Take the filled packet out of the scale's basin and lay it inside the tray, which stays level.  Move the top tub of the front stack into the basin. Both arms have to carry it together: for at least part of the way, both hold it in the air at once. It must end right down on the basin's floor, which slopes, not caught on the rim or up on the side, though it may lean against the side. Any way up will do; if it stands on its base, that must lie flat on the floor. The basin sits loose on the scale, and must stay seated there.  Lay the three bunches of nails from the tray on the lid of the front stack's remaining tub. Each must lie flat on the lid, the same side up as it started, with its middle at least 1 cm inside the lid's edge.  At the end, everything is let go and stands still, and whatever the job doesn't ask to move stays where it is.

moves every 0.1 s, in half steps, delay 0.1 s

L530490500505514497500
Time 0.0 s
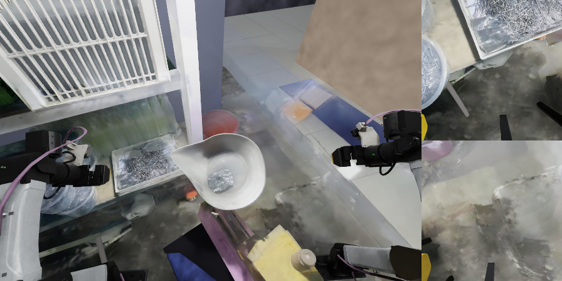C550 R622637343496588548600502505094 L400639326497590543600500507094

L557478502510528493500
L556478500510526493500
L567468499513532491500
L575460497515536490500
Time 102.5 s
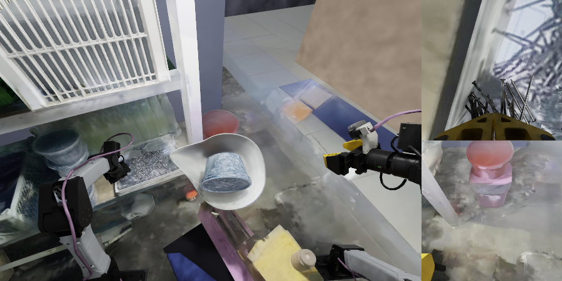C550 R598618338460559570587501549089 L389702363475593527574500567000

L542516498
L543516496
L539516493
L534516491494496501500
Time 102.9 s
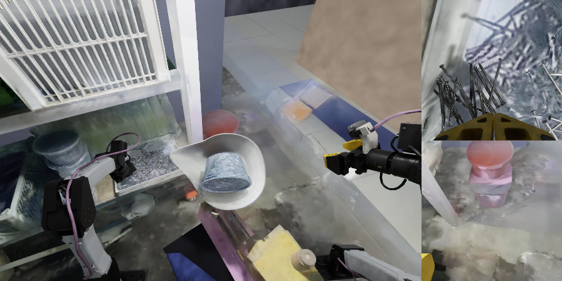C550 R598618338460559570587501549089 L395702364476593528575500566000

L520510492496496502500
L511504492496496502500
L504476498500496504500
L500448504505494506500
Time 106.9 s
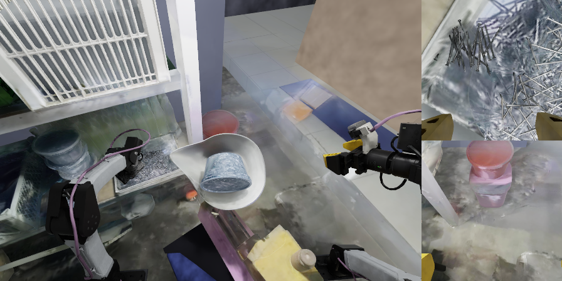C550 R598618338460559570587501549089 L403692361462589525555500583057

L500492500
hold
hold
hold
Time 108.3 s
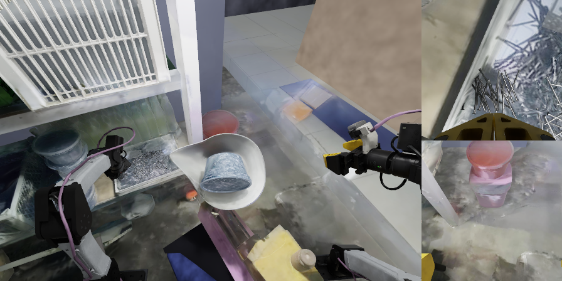C550 R598618338460559570587501549089 L389691363467590529568501574000

L502574499489514492500
L504570495491508491500
L503562496494506492500
L501560497494504492500
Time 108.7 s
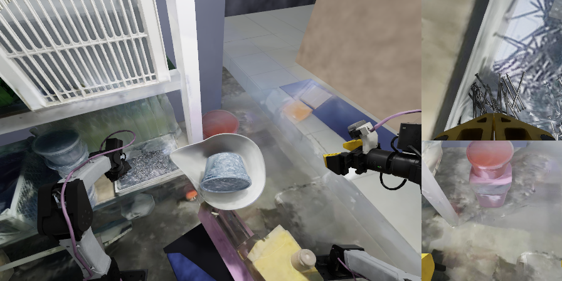C550 R598618338460559570587501549089 L389697363469591528571502570000

L500556496494502492500
L503554492492502493500
L505554488491502491500
L506554486489502492500
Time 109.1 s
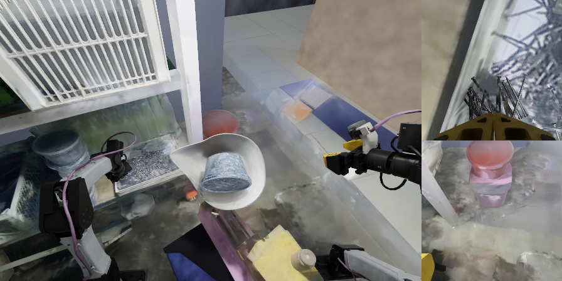C550 R598618338460559570587501549089 L389700363470591527571503570000

L505556484488502490500
L505554484489502492500
L504548487491502491500
L502544487492502493500
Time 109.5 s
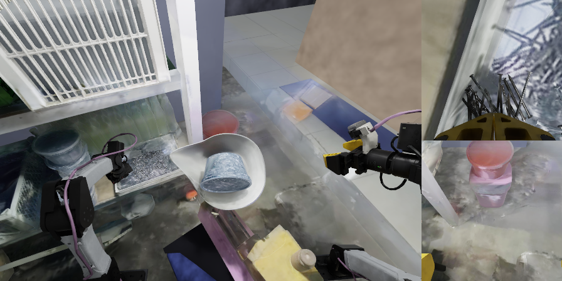C550 R598618338460559570587501549089 L389702363470592526571503570000

L502542487492502493500
L502542487492502493500
L504542487492502493500
L504542487492502493500
L504542487492502493500
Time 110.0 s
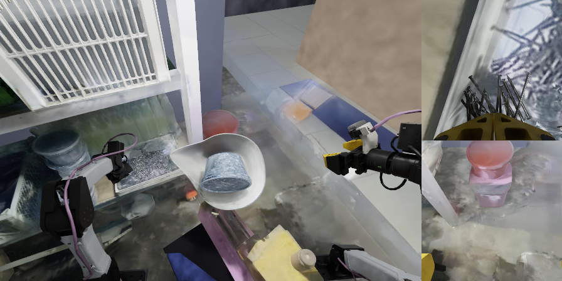C550 R598618338460559570587501549089 L389702363470592526571503570000

L503542485492502493500
L503544485491502491500
L505542484489502492500
L506542481489502492500
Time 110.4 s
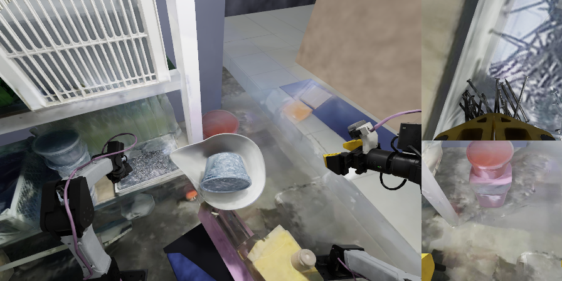C550 R598618338460559570587501549089 L389702364471592528572502570000

L506542481487502493500
L506542481487502493500
L506542481489502492500
L506542481489502492500
L506542481489500492500
L506542481487500493500
L505542479487500493500
L505542479487500493500
L505542479487502493500
L506542481487502493500
L506542481487500493500
L506542481487500493500
L505542479487500493500
L505542479487500493500
L505542479487502493500
L518542482487500493500
L529542483487500493500
L539542484487500493500
L546542485487500493500
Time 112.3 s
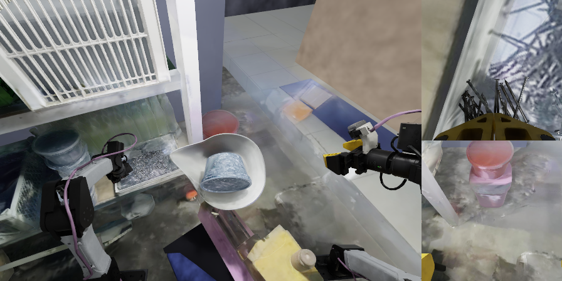C550 R598618338460559570587501549089 L389702364470591528571502570000

L552542487487500493500
L552540487487500493500
L548540484486500491500
L544536486487498493500
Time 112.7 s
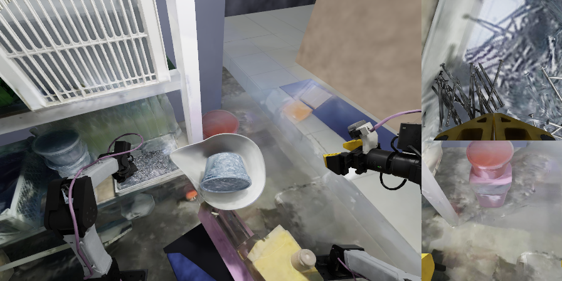C550 R598618338460559570587501549089 L395703364471592527572503569000

L529524491493498495500
L521520493495498494500
L510502497497498495500
L505484502500496496500
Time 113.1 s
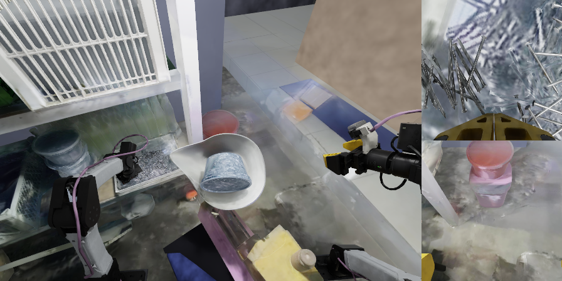C550 R598618338460559570587501549089 L399705364471592526572503569000

L503454510504498498500
L500426518509498500500
L508428511513488502540
L515440499513480502540
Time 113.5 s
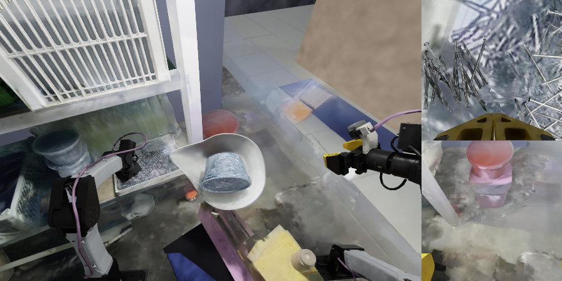C550 R598618338460559570587501549089 L399701365471592526572503570007

L519460485509474504540
L518474482506472503519
L510476484505472504511
L505474484505474504500
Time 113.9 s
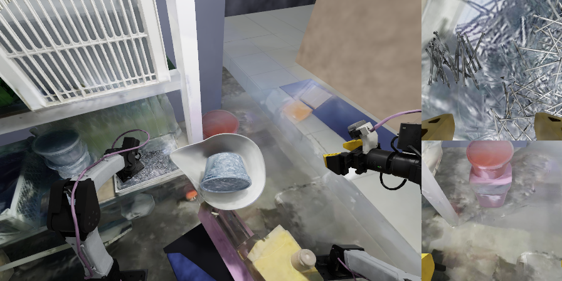C550 R598618338460559570587501549089 L403696363467591526565502576056

L504472487506476503500
L505470488507478505500
L505470488507480505500
L503470494506484503500
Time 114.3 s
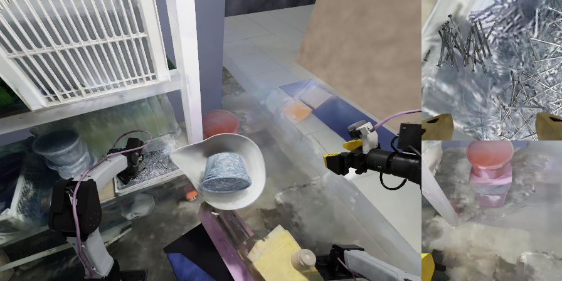C550 R598618338460559570587501549089 L404696361463590523557503582057

L499472498506488503500
L496474502506492503500
L496478502505494502500
L498478501505496502500
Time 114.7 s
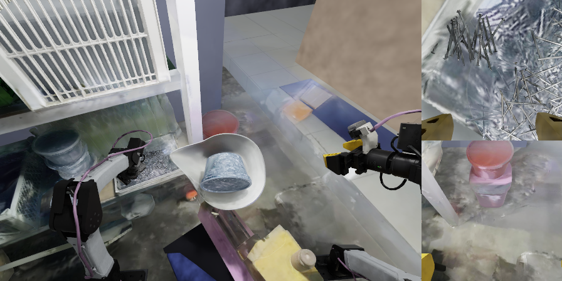C550 R598618338460559570587501549089 L405695360461590521553503584057

L499478503505498502500
L499478503
L499478503
L499480503
L499480503
L499480503
L499480503
L499480503
L499482503
L498486501
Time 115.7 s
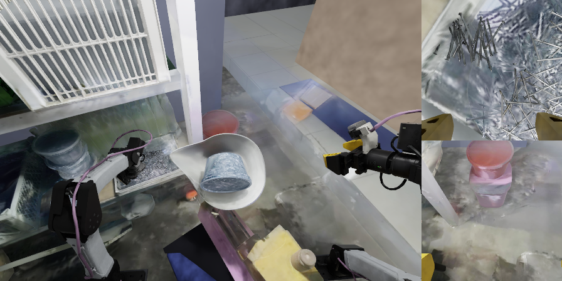C550 R598618338460559570587501549089 L405694360461589523553502585057

L498492501
hold
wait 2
L479516502496498493491
L456536503492498484491
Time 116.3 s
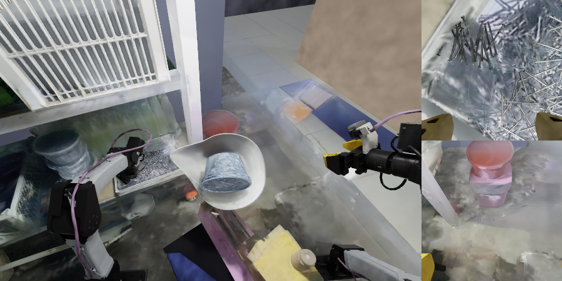C550 R598618338460559570587501549089 L404692360461589523553501585055

L452554503491500482495
L454570503488502481500
L479582507490506485500
L494588505490508489500
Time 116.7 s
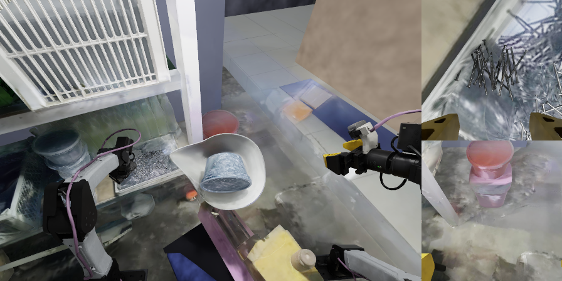C550 R598618338460559570587501549089 L395695360464591520549500587048

L494576505491508491500
L487564505491506491500
L482554509492506493500
L482546514492504493500
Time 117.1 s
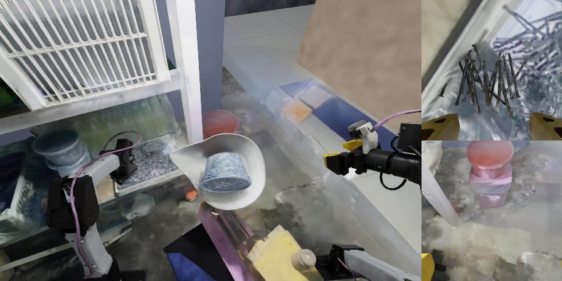C550 R598618338460559570587501549089 L394701362466592519551500586048

L492538515495506494500
L497532520495506494500
L497532515495504494500
L495534516494504492500
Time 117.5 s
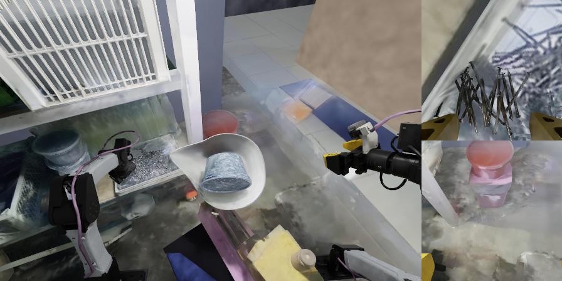C550 R598618338460559570587501549089 L391702364466592520551500586048

L498542505491504491500
L501548497489504492500
L504552491486504491500
L506550490487504493500
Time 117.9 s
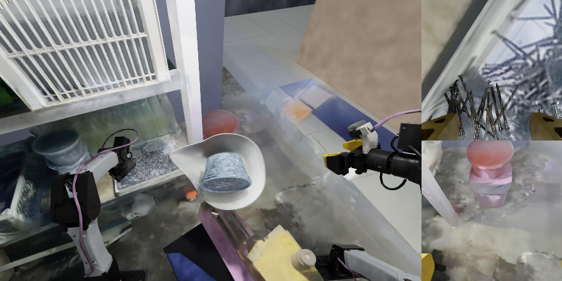C550 R598618338460559570587501549089 L391702367467592520551499586048

L506550490487504493500
L505550488489502492500
L505550488489502492500
L505550488489502492500
L505550488487504493500
L505550488487504493500
L505550488487502493500
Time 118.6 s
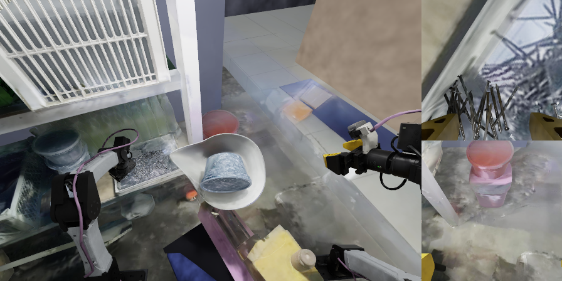C550 R598618338460559570587501549089 L391702367467592520552500586048

L503530496492502493500
L499510503495504494500
L502508495495504494500
L507506487495504494500
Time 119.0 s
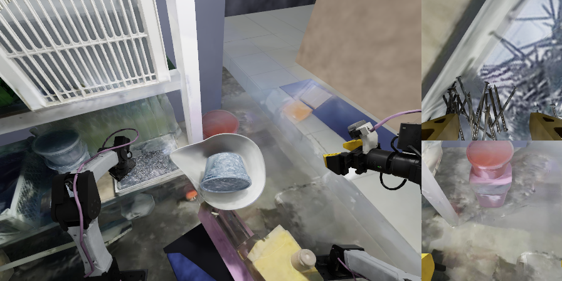C550 R598618338460559570587501549089 L390702367467592520552500585048

L512510476493504495500
L515512468491504496500
L513514468493504495500
L510518472493502495500
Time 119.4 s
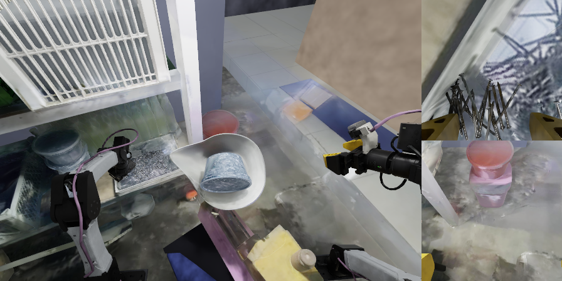C550 R598618338460559570587501549089 L391703365468593518552501585048

L509520482495502496500
L508520489
L507526487
L504526487
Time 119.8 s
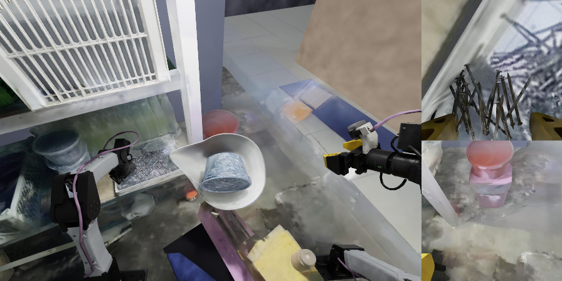C550 R598618338460559570587501549089 L391705364469593517553502585048

L506528486494502497500
L507534483493502495500
L508540480491502496500
L509544477490502494500
L508544476488502495500
L508544476488502495500
L510544477490502494500
L510544477488502495500
L509544477488502495500
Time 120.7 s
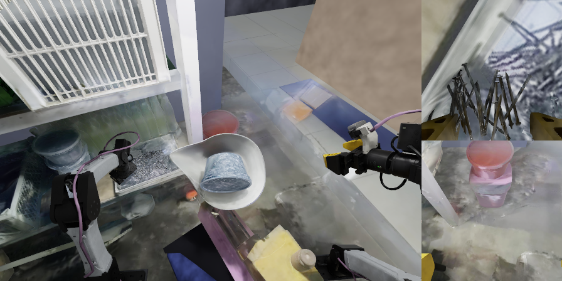C550 R598618338460559570587501549089 L392705364469593518553501585048

L508544476488502495500
L508544476488502495500
L508544476488502495500
L505544479487502493500
L498544483488502495500
L501544484490504494500
L501544484490502494460
L502544483489502492460
L503544480487502493471
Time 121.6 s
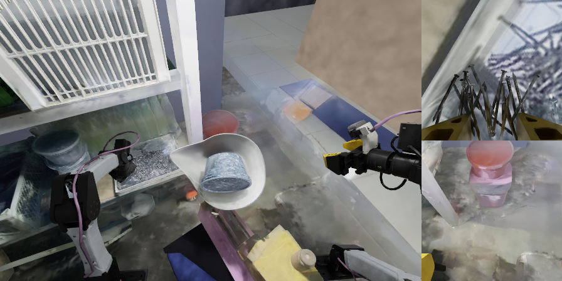C550 R598618338460559570587501549089 L391705365468593519553501585024

L505544479487502493481
L505544479487502493481
L505544479487502493481
L505544479487502493490
L505544479487502493490
L503544480487502493490
L505544479487502493490
L505542479487502493490
L505544479487502493490
L505544479487502493490
L505544479487502493490
L504506487491502496490
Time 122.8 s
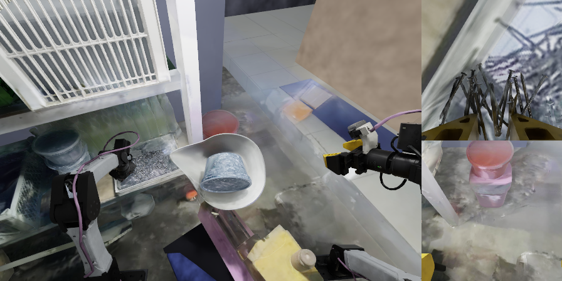C550 R598618338460559570587501549089 L391705365469593520553500585020

L503470494495502498490
L496434488499504498490
L488400486505506502490
L472372467512510505490
L459350451517514507490
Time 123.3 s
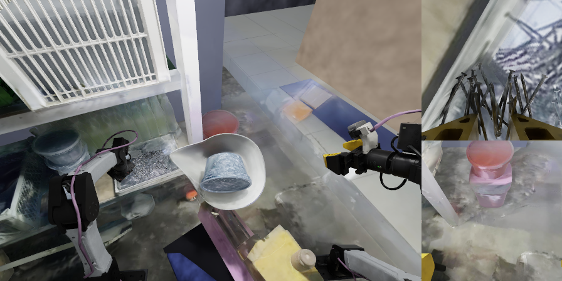C550 R598618338460559570587501549089 L391700362470594516555503584020

L447358428514518506490
L444386405507522505490
L447428406497524504490
L450456418495526503490
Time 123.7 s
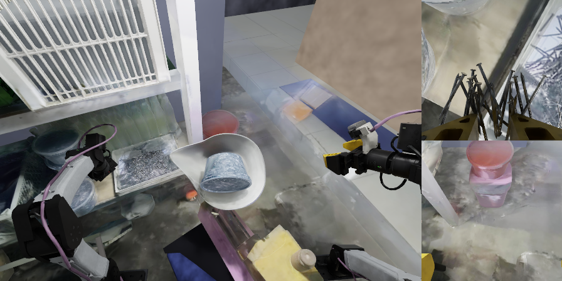C550 R598618338460559570587501549089 L381679351468591526558498581020

L453468436496526502490
L448480444498526501490
L442484449501524502490
L440488454503524501490
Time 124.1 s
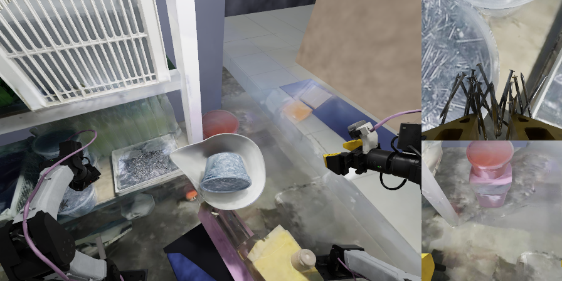C550 R598618338460559570587501549089 L371676339470592524564501577020

L441500461504524503490
L440510468505526502490
L457508482506522503490
L469514492508520503490
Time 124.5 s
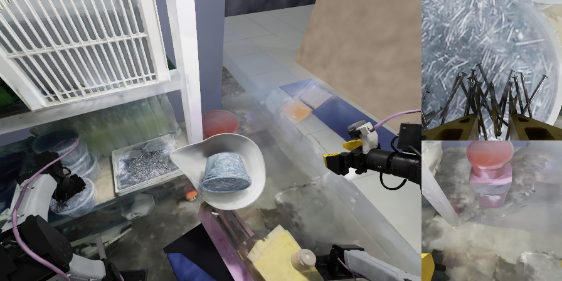C550 R598618338460559570587501549089 L361679330474594522569502573020

L479524499508516503490
L489530501505514502490
L492526502505510502490
L493514508505506502490
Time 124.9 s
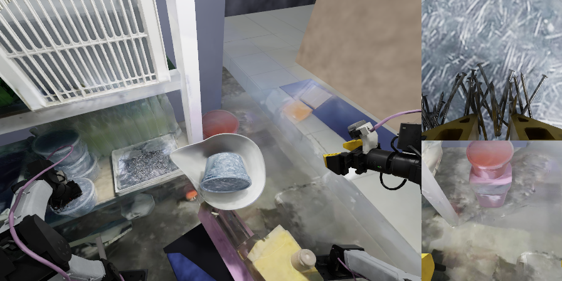C550 R598618338460559570587501549089 L358683327476594523573502568020

L498516505
L501514502502502499515
L501514502502502499515
L500514500502502499513
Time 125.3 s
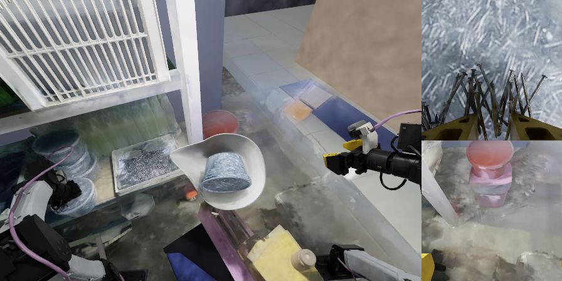C550 R598618338460559570587501549089 L357683328475593526574501567026

L503516496
L503516496
L504516495
L511476508504500503500
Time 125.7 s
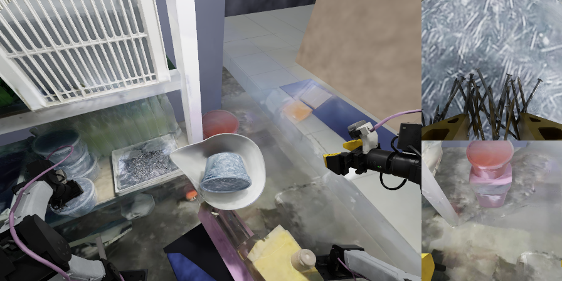C550 R598618338460559570587501549089 L357683329474593527574501567033

L518436522510500506500
L542428532511498508500
L558424546514496509500
L557436540514492509500
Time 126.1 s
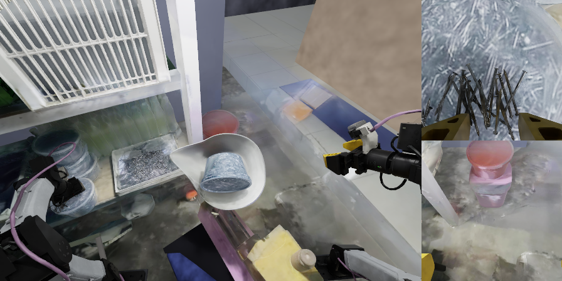C550 R598618338460559570587501549089 L362678333474592528575501566033

L557456540512488505500
L555470541510486506500
L561474547511484508500
L545474542513486507500
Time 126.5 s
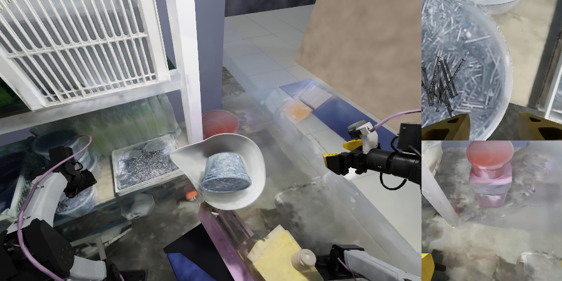C550 R598618338460559570587501549089 L372676338473592529574501567033

L539480545513484507524
L538488552510484506524
L547496564510484506513
L539494554509488504500
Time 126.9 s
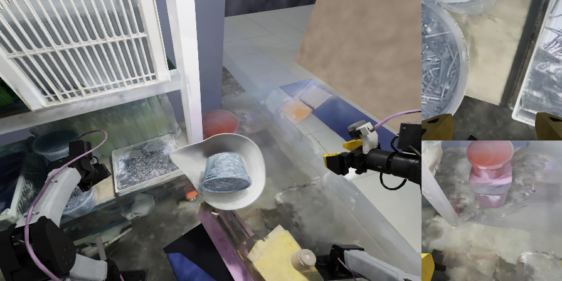C550 R598618338460559570587501549089 L381675344470591530572501569056

L535496554510486506500
L533496559511484508500
L540500572511484508500
L535500558510488506500
